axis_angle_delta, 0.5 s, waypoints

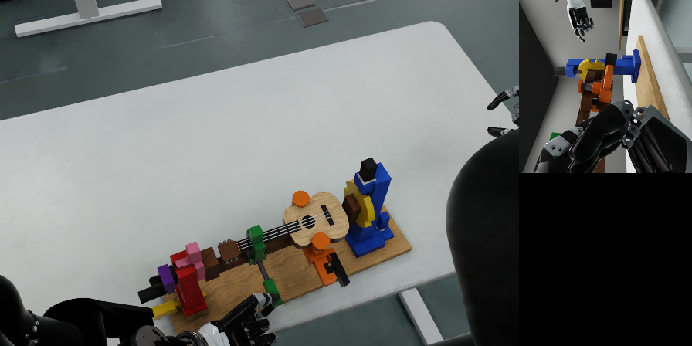R 440 -320 205, 43 90 -8, 89 -41 21, 33, tips -46 122 179, -51 176 197, -52 124 145, -72 130 134, -91 136 124. L 292 66 83, 62 -78 7, 4 -6 -100, 14, tips 52 117 185, 55 168 195, 55 125 144, 76 130 135, 96 133 126. Camera -14 172 858, 56 -15 -82, -26 -97 0

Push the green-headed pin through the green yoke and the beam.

right position: 0.0 0.0 0.0; rotation: 0.70 0.08 -0.71 0.1; gripper: 3.8; thumb: 0.0 0.1 0.0; index: 0.0 0.0 0.0; ring: 0.0 0.0 0.0
left position: 0.2 0.0 0.1; rotation: -0.83 -0.17 -0.54 0.2; gripper: 0.0; thumb: 0.0 0.0 0.0; index: 0.0 0.0 0.0
